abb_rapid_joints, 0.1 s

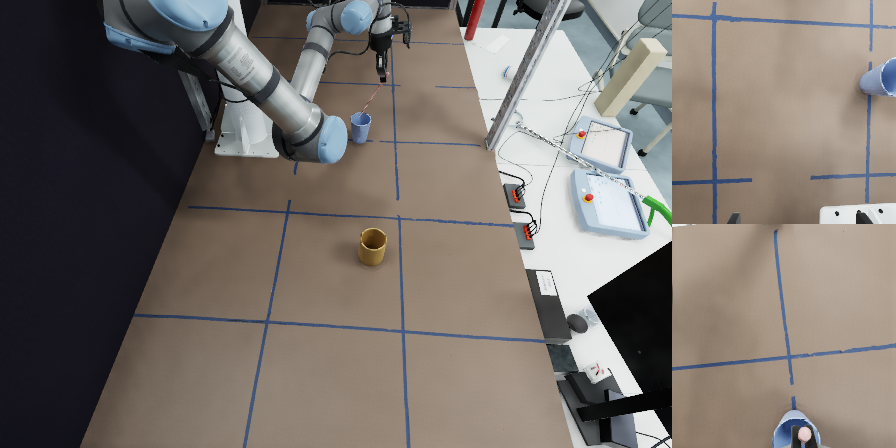R joints 37 -30 95 -112 105 69, 517 -10 293, 17 -2 -99, -11 -99 0, 7. L joints -37 -111 -142 -63 -117 -65, 301 248 325, 0 -10 -99, -1 -99 10, 88. Camera 417 -1125 1004, -4 56 -83, 100 6 0
T_ROB_R: MoveAbsJ [37.4,-30.2,95.2,-112.2,104.8,68.8], vmax, fine, tool0;
T_ROB_R: g_MoveTo 7.3;
T_ROB_L: MoveAbsJ [-36.9,-110.8,-142.3,-62.7,-117.5,-65.2], vmax, fine, tool0;
T_ROB_L: g_MoveTo 88.4;

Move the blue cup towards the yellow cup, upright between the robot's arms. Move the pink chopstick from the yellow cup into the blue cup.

T_ROB_R: MoveAbsJ [36.4,-32.0,94.3,-109.4,104.1,69.6], vmax, fine, tool0;
T_ROB_R: g_MoveTo 0.2;
T_ROB_L: g_MoveTo 88.3;
